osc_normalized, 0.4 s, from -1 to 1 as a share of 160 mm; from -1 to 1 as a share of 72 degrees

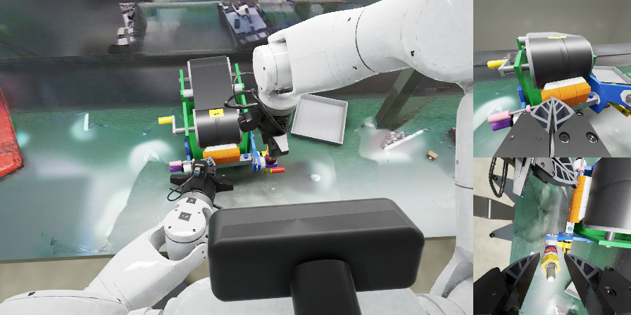R 422 -58 208, -4 3 -100, 98 22 -4, 44. L 432 95 136, 89 -16 -42, -18 -98 0, 0. Camera 11 48 872, 50 -3 -87, -5 -100 0

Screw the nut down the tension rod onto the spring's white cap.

[0.000, -0.005, 0.001, 0.024, -0.016, 0.555, 0.02, 0.000, 0.000, 0.000, 0.000, 0.000, 0.000, 1.00]
